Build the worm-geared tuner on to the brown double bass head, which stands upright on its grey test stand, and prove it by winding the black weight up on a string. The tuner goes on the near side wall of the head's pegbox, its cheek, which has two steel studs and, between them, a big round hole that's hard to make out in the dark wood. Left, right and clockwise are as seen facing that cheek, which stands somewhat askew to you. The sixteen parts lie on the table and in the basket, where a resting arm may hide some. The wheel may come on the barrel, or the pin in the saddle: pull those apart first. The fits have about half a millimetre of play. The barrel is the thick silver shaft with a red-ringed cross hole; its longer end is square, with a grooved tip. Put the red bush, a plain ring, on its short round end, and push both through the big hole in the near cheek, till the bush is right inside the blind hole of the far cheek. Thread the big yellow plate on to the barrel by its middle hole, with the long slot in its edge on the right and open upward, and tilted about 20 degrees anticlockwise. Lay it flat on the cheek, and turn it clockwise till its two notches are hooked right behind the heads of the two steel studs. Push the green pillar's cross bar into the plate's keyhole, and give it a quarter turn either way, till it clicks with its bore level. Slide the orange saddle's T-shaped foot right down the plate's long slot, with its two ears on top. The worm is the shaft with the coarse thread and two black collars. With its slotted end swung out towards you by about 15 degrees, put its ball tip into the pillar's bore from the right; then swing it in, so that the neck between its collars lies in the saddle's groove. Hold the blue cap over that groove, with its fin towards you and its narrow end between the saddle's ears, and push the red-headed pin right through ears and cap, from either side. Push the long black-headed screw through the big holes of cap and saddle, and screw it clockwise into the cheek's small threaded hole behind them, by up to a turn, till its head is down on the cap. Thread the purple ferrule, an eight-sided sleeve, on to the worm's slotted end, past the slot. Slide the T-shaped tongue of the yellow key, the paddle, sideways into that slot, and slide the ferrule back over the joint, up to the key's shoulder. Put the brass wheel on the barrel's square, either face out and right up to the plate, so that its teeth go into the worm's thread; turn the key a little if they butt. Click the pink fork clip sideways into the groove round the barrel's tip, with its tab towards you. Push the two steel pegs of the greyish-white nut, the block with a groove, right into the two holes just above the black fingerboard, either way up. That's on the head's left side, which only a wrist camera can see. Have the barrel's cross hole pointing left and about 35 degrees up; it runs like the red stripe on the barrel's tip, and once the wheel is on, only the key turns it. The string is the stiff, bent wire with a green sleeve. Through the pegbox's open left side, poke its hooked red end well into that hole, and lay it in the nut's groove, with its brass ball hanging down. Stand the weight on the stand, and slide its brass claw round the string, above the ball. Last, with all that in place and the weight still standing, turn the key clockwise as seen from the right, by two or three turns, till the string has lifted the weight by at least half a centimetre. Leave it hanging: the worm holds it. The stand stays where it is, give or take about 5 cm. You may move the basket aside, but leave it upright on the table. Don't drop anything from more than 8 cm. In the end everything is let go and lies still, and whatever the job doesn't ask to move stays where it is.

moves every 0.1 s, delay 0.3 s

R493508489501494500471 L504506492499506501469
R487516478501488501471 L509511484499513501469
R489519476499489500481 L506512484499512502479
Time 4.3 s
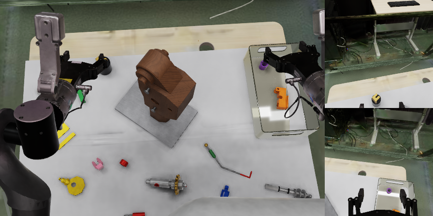C571 R567673345485556582598500518066e597664218 L457675342514558580599496486066e433666216

R490518476500489499495 L505513484499511503495
R487519474501487500500 L508513482499513502500
R490519476499489499500 L507513484498512502500e468479493
R491519476499489499500 L506513484498512502500e468478496
R487520474501487500500 L507515482498514503500
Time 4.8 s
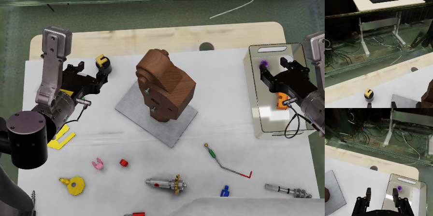C571 R560681333467554577592500539043e606658209 L461680334530559575593498464041e421659211

R490520477500490500500 L506514484498511502500
R489520476499489500500 L505514484499511502500
R486520473500487500500e518481493 L507515481499514502500
R490520476500489499500 L505514484498511502500
R489520476500488500500 L505513485498511502500
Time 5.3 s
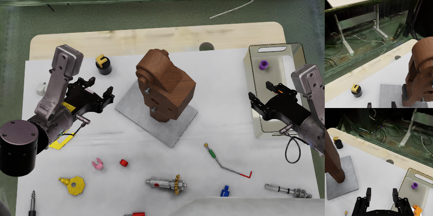C571 R554688323452552571583500556042e614650202 L465685327543561566584499446041e409650209

R486520474500487500500 L508514482498514502500
R489519477499489500500 L505514484498511503500
R488518476500489500500 L506513485499511502500
R487520474501487500500 L509513483499514502500
R488518476500489500500 L505512486499511502500
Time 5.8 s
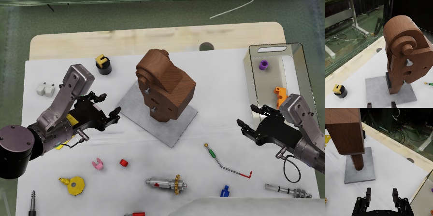C571 R548697311437551559569499573042e620644201 L469692318555565553570500428041e402643210

R489518477500489500500 L506511486499511502500
R486518474501487501500 L508513482499514502500
R489517479500489500500 L506511486499512501500
R488516479500489500500 L505512486499511502500
R486517476501487500500 L507513484499513502500
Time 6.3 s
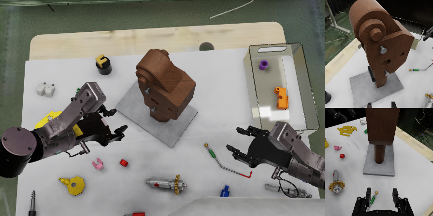C571 R541705298425549545551498586042e622642202 L474698309564567538551500414041e399639213

R488516479501489500500 L507511486499512501500
R488516479501489501500 L506511487499511502500
R486518475501487501500 L508513484499513502500
R488516479500489500500 L507510486499512501500
R486519485500492500500 L507510487499511501500
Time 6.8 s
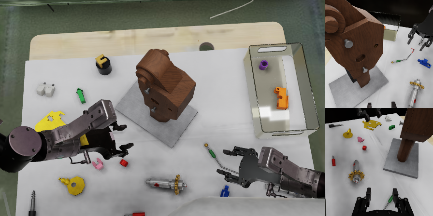C571 R535713287417548529531496595042e622644206 L478704301569569522531499405041e398638218

R483524487501492501500 L508511485499512502500
R483523487500492501500 L508511486499512501500
R491512495500496500500 L509512484499514501500
R497503500 L509514482499515502500
L508509488499510501500
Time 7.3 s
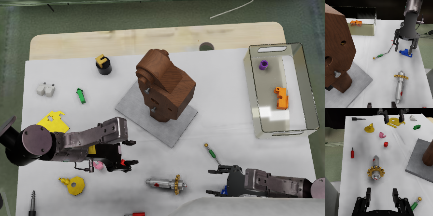C571 R527724277413547514514496599042e619649209 L482709293570571504508498400041e399640223

L507509493499506500500
L506512494500505500500
L506512495500504500500
L505509496
L504507497500502500500e500499507
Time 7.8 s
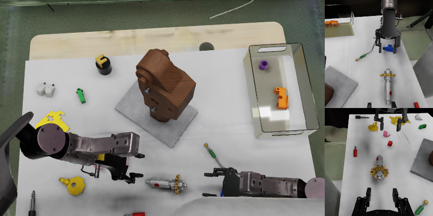C571 R527725277413547514513496599042e617650210 L486716286568573491490497401041e401643227

L504506497500503500500e499498508
L502506497
L502506497500502501500
L503506497499503501500
L502504499
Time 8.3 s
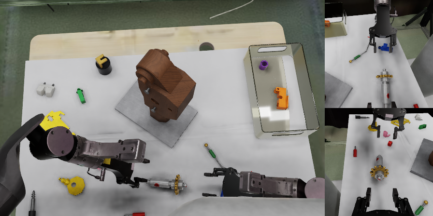C571 R527725277413547514513496599042e617650210 L487719284568573488487496401041e402645229

L501501501
hold
hold
hold
R489507501499500500500 L509512496502499499500
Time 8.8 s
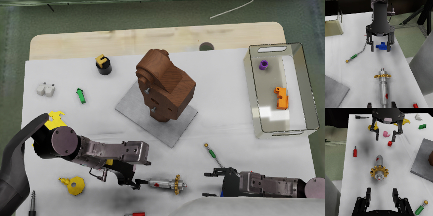C571 R527725277413547514513496599042e616651210 L488721284567573486484495401041e404646230

R479513502498500500500 L516523492
R482509502 L514520488
R486508502498501501500 L512516492501500499500
R487510502 L511516494
R486509501 L511516491501499500500
R489507501499500500500 L509513494
R493504501 L506508495
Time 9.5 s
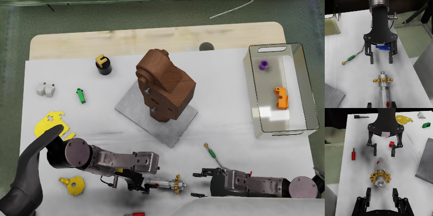C571 R518731278413547513514499599042e611656212 L495731281567573490485500401041e407650229

R494504501 L505506497
R494504501 L505507498
R494504501 L505507498
R494504501 L505506499
R494504501 L505505500
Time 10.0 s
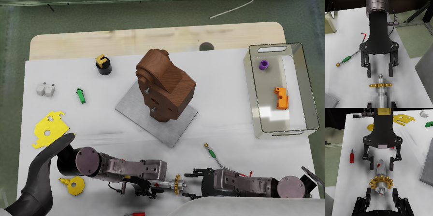C571 R514733278413547512514499599042e607659213 L498735279567573490486500401041e410652228

R494503501 L506505500
R495502501 L504504500
R498501500 L502502500
hold
R501501500499500499460 L500500500500500499460
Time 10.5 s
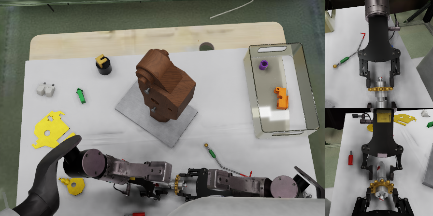C571 R511734278413547512514499599042e606660214 L500737279567573490486500401041e412654228

R501501500499500499460 L500500500500500499460
R500500500500500500470 L500500500500500500473
R500499500500500500477 L500500500500500500479
R500499500500500500477 L500500500500500500479
R500500500500500500477 L500500500500500500479
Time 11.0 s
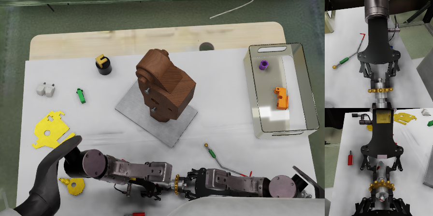C571 R511735279413548512514500599024e606660214 L501737279568573490486500401022e412654228

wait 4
R503499500
R507498499
R510497498
R510497499
R510497499
R510497499
R510498499
R509498499
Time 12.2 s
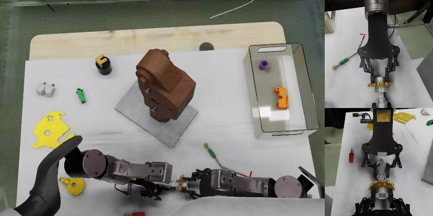C571 R515733278413548512514500599024e608658213 L501737279568573490486500401022e412654228

R508497499
R508497498
R506498499
R507498499
R507498499
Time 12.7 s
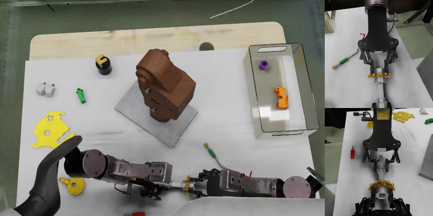C571 R519733277413548512514500599024e610657213 L501737279568573490486500401022e412654228

R506498499
R503498499
R502499500
hold
hold
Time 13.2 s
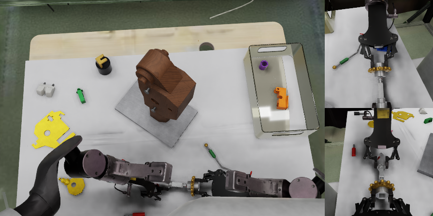C571 R521732277413548512514500599024e612655212 L501737279568573490486500401022e411654229

hold
R504489501500499499490 L499489500
R507478501501498498490 L499478500500501501490
R503482504504495492490 L497473502503508501490
R499492504505491487490 L494473503505515502490
R495495506506490486490 L492477506506517503490
R495497508507490486490 L493481506506517503490
R494497507506489486490 L492483505506517503490
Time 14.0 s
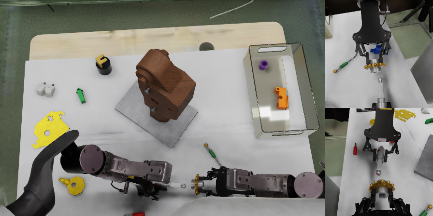C571 R523727278418557508506495600024e616653214 L498728278564575484475501403022e409651231

R494497507506489486490 L492483505506517502490
R493497508506490487490 L492484505506517502490e495486525
R493497508506490487490 L492484505505517503490e494483528
R493497508506489486490 L490484506505518504490
R492496508507489486490 L492483506506518503490
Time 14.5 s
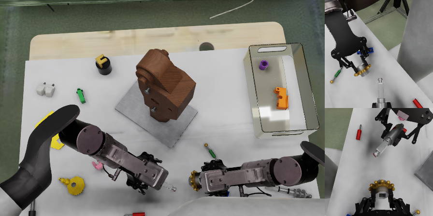C571 R522727281436577501485486598024e615654223 L494720280554580473447508416022e407647240

R492496508507490487490 L493483505506517503490
R492497507506490487490 L494483504506517503490e498481524
R493498507506490486490 L494484505506518502490e497478526
R492497508506489486490 L490484506506518503490
R493497508506489486490e488495542 L491483505505517503490
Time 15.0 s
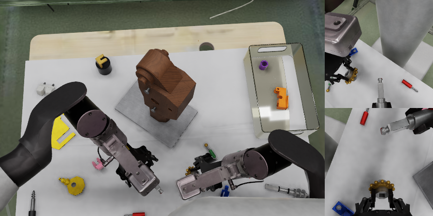C571 R520728284461592501460482590024e610656238 L488712281537586465420510440022e406639252

R493498508506490486490e487491545 L492483504505517503490e499469527
R496498510507489485490 L490484506506518504490
R494498509507489486490 L489484506506518504490
R494499508506490486490 L491483504506518503490
R494499507506490486490e476471558 L491483504506518503490
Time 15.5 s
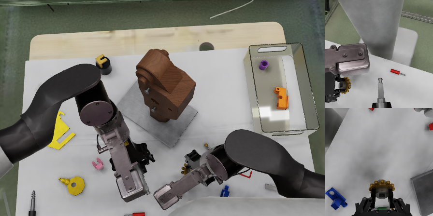C571 R519727287484599506442486580024e602654255 L483705283521591464406508466022e405627262

R496498512507489485490 L492484504505518503490e505467519
R498497516508488484490 L492484505505518504490e506467518
R498506511506491488490 L492486505505515503490
R499513509505494493490 L495489503504511502490
R500516503502497496490e482492510 L496492501502509502490e504482507
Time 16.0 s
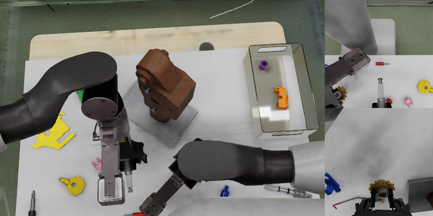C571 R516728290508599514426497567024e590646275 L478697285505595468400504497022e406614271

R499514501501498497490e482489512 L497494501502507501490e505480508
R500508506503497496490 L498495501502506501490
R500504503502498498490 L497494501502506501490
L497494501502507501490
Re494488509 L497494501502508501490e506478507
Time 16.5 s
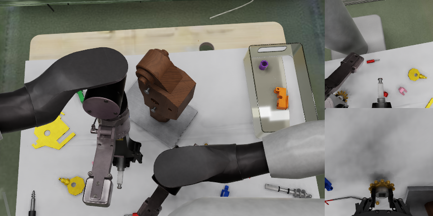C571 R516734292516597520421500562024e579639284 L475693286498596472401501512022e408604275

Re492486511 L497494501502508502490e508474508
R500498505 L495492503503508503490
R500499502 L498495501501505501490
Le502493501
Le502495501
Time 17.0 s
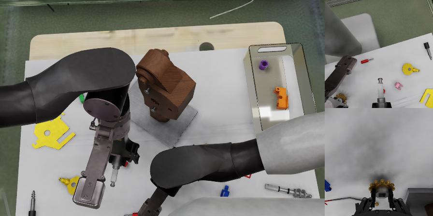C571 R516734292516597520421500561024e576637286 L473690287492597476403498524022e409598277

hold
hold
hold
R499501500
R499502500
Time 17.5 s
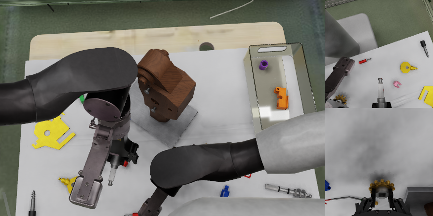C571 R516734292516597521421500561024e576636286 L473690287491597476403498526022e410596277

R500503500
R501504499e495494504
R501504499e494493505
R500500500500500500490
R500500500
hold
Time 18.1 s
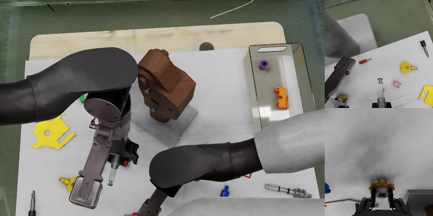C571 R515735292515597520421500561024e575635287 L473690286491597476403498526022e410596277

hold
R500500500500500500514
R500500500500500500510
R500500500500500500508
hold
hold
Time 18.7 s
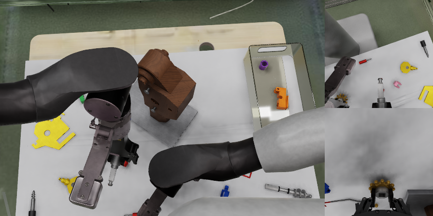C571 R515735292515597520421500561032e575634288 L473690286491597476403498526022e410596277

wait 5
R498489498
R497478495
R495472492496505504500
R495472489492510508500 Le507481504
R497478490490512509500e523489502 Le509476505
R498483490490512510500e524492500 L497499502
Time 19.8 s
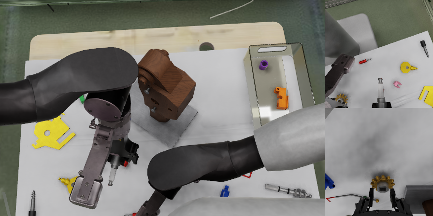C571 R514728289514598517423500564032e577632289 L473690286491597476403498526022e411595278

R499485495492512509500
R499486492490513509500 Le506486502
R498487490489513510500 Le508482503
R498488491489512510500 L498499501
R498488491490512509500e524504487
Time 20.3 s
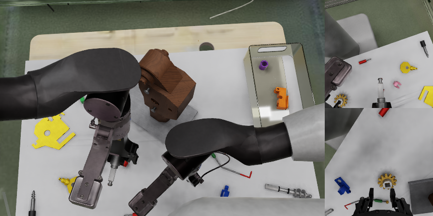C571 R513719283499600497439502579032e589630287 L474690286492597476403499526022e413589279

R498488492490513509500e523504486
R499488493490513509500
R499489493490513510500 Le504492501
R499490492489512510500 Le504492501
R499490493489512509500
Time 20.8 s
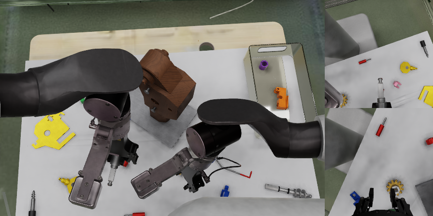C571 R512712278478595478459511591032e602634279 L473690286492597476403498526022e415585280

R499490494490513509500
R499490494490513509500
R500490494489513509500
R499490495489512509500
R499491496490512509500
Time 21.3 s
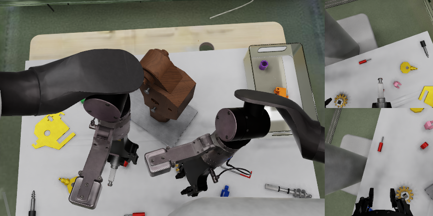C571 R511706275456584468477524594032e612638268 L473690286491597476403498526022e416584280

R499492496490513509500
R500492496489513509500
R500492496489512509500
R500493497490513509500
R500494498490513509500
